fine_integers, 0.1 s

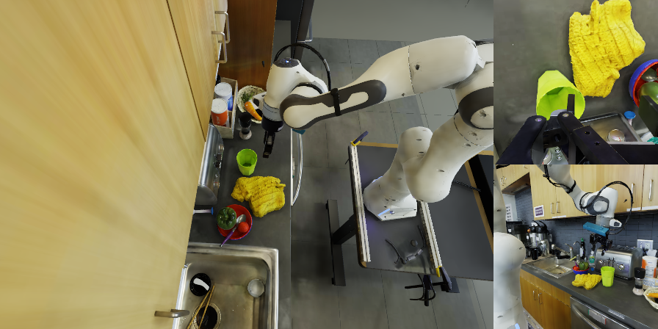R 493 -80 363, 9 26 -96, 6 96 27, 65. Camera 532 422 1226, 3 -45 -89, -100 -6 -1
49315,-8001,36288,1173,30312,4127,6490

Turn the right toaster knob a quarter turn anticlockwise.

53891,-10741,34420,1338,29644,4940,5545
